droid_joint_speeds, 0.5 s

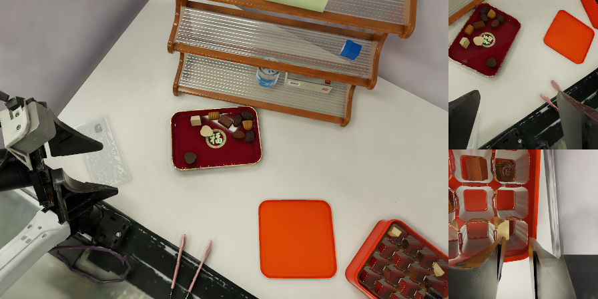R joints -29 59 32 -23 3 -30, 212 -457 84, 52 -36 -77, -14 -93 34, 25. L joints -2 35 69 -68 35 5, 135 213 319, 70 -56 -44, -50 -83 24, 86. Camera 150 -2 761, 23 14 -96, 51 -86 0

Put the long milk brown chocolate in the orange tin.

[0.42, -0.08, 0.18, -0.29, 0.12, 0.21, 0.72, 0.00, 0.00, 0.00, 0.00, 0.00, 0.00, 0.00]
